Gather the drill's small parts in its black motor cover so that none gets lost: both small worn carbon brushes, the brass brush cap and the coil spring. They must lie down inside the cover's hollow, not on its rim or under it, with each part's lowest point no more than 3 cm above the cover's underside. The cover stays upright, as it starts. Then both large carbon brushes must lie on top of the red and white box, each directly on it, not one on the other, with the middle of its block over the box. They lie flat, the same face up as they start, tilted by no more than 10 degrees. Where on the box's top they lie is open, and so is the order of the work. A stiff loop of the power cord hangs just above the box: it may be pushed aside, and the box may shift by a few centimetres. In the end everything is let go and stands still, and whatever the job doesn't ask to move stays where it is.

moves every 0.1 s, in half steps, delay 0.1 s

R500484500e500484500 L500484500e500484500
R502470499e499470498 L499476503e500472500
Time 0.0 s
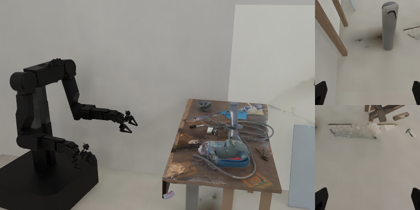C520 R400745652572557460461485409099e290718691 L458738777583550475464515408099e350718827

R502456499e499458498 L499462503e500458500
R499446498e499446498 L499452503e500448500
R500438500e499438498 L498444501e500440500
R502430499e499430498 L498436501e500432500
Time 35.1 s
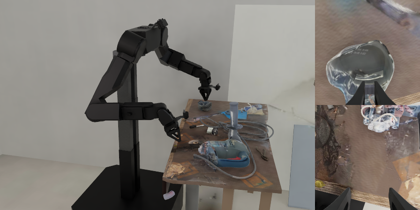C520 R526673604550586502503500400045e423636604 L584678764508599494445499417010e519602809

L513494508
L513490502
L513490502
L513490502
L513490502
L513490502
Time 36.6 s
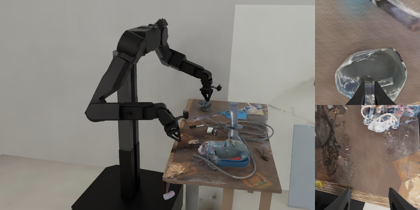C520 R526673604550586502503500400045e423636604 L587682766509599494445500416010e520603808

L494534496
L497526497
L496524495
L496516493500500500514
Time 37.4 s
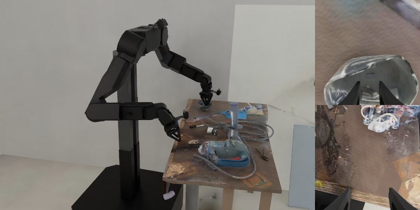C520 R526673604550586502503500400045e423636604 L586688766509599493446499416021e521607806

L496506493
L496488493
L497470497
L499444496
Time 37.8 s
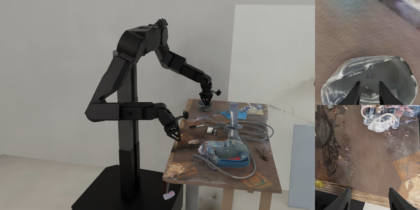C520 R526673604550586502503500400045e423636604 L586688766508599494446499416021e521607805

L499424498
L498434486499500496500
L492452467
L478472431497498497500
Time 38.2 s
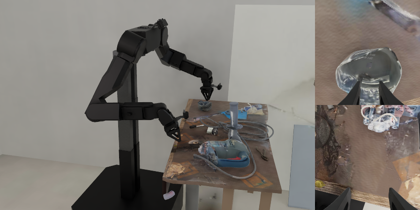C520 R526673604550586502503500400045e423636604 L587677764509599495447501415021e520604808

L475484407494494496500
L468488374491496492500
L469486363491494490500
L474478353488494489500e520562445
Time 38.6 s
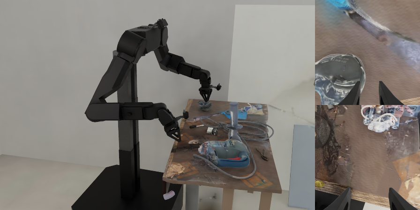C520 R526673604550586502503500400045e423636604 L582675749513599496455502411021e520612802

L473478357491494490500e531558438
L473478362493496490500
L469482357489494491500
L465484358487494494500e534560409
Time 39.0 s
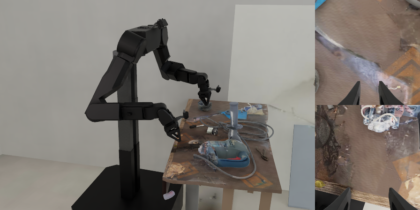C520 R526673604550586502503500400045e423636604 L578673724521598495463503407021e524626789

L471482362489492493500e541550405
L475478369495494491500
L466484362490494495500
L471492369494494494500
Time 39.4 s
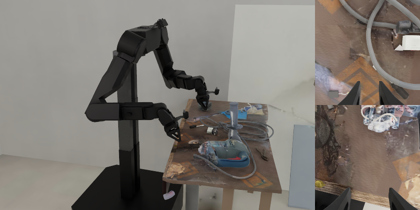C520 R526673604550586502503500400045e423636604 L573670697527596492473499404021e534635768

L481496382501496491500
L482542392516498491500
L483542440515502495500
L485526492511500501500e476506478
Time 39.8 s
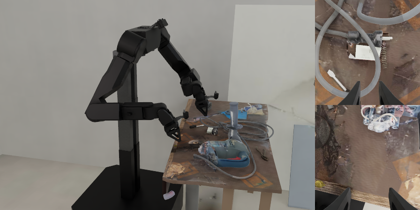C520 R526673603550586502503500400045e423636604 L569672674533594494478502402021e559627744

Re501482502 L502482518e516464505
R496496499e502480508 L489528487515488501500e501482445
R497490503 L500518475517498495500
R499492503 L491506480506496500500
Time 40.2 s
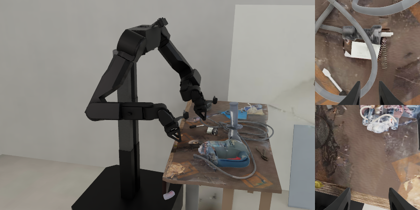C520 R527673603551586502504500400045e423635604 L568676671535594502481509402021e560626737

R497494503 L490490509
R497496505 L495488516
R498500507 L494488514
R496502508 L494488514
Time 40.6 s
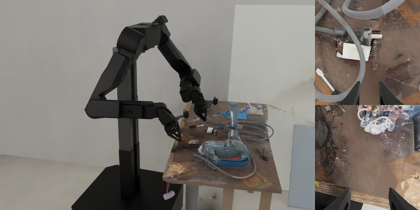C520 R527672602551586501504499400045e423632604 L568675669535594503481510402021e559624732

R497502509 L494486513
R497502511 L491536499518494498500
R497502509 L491536497518494498500
R499500504 L480518496509496503500
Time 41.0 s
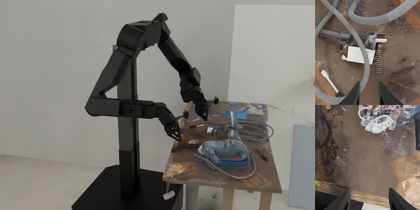C520 R527673603551586501503500400045e424629605 L569676669537593509484516403021e558622730

L489492506
L492532494516494499500
L492532494516494499500
L484514495509496501500
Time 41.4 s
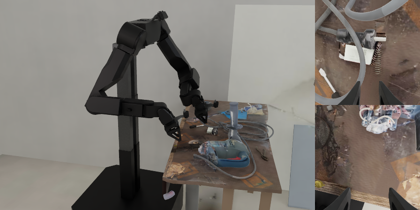C520 R527672603550586502503500400045e424627606 L569679667537591516486522403021e555622724

L488524502509496501500
L496550501515494500500
L487558500510492505500
L487550506504494507500
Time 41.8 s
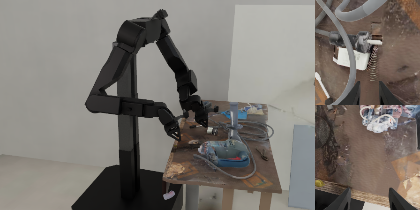C520 R526672603550587502503500400045e424625606 L569684664541589522487529405021e550623718

L497536516502494506500
L497530518502494506500
L490520507500496506500e471516507
L485512505500496506500e477512505
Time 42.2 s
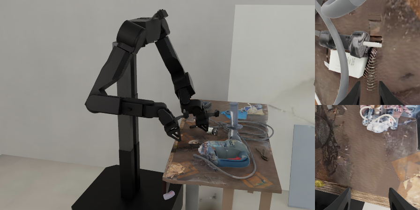C520 R526673603550586502503500400045e424625606 L571689666540589523488531406021e545627718

L480510504500496506500
L487508504
L489506504
L489506504
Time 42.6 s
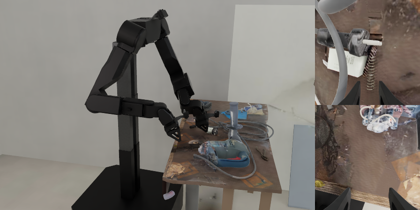C520 R526673603550586502503500400045e424625606 L570690666539589524488530405021e543628719

L489506504
L492504501
hold
hold
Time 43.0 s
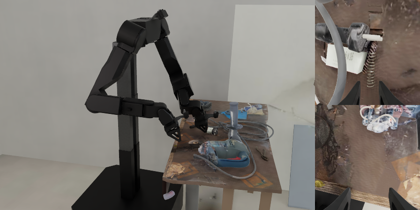C520 R526673603550586502503500400045e424625606 L569691666538589524489530405021e542628719

hold
hold
L501506504
L502510506500498500500
L501514508
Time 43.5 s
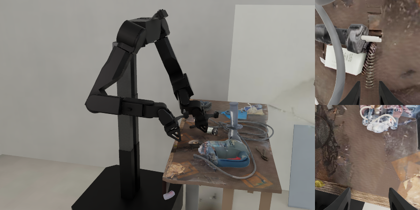C520 R526673603550586502503500400045e424625606 L570691666538589524489530405021e542629719

L497510503
L499510503500496500500e477512499
L501512502e473512500
L497512505
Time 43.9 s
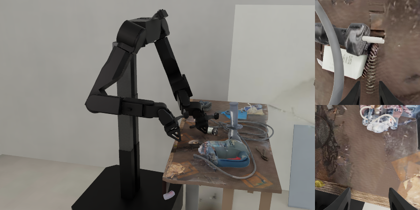C520 R526673603550586502503500400045e424625606 L570693667537590524490530405021e539630719

L499504504
L503498501
L502498499
L502498499
L502498499
L502498499
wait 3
L502506499
L502512499
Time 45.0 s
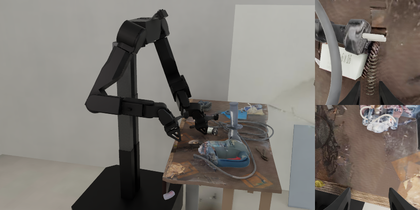C520 R526673603550586502503500400045e424625606 L570695667537589525491530405021e537631719

L496510501500498500495
L492510507503500501495
L492510509503500503492
L493508511503500503493
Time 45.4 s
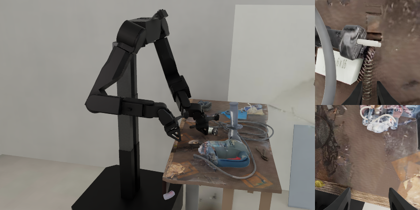C520 R526673603550586502503500400045e424625606 L571695666539589524491529405015e536632718

L493508511503500503495
L495506510503500501495
L494506508503500501495
L494506506503500501495
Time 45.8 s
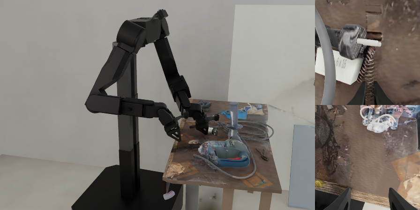C520 R526673603550586502503500400045e424625606 L571695666538589524491529405009e536631718

L486496502503500501506
L479484500
L481458493
L493434490497504497500e523490514
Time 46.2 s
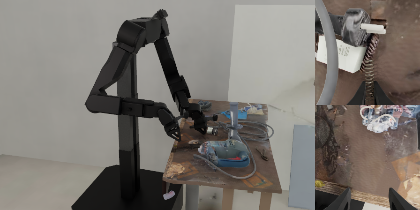C520 R526673603550586502503500400045e424625606 L566695668533590528493532405009e537631719

L521396493481512493500e535486558
L523376501464512499500
L535374525459512496500
R496494501 L530378528458512499500e609426593
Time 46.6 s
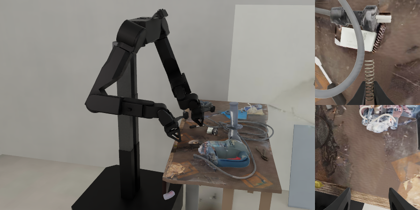C520 R526674603550586502503500400045e424625606 L563682671531594516487521403009e541629730

R501490502 L537396543465522496500e578440612
R502492499e499508496 L544410559475536489500
R502494499e499508496 L517460593485534505500
R506494500 L516490615497548505500
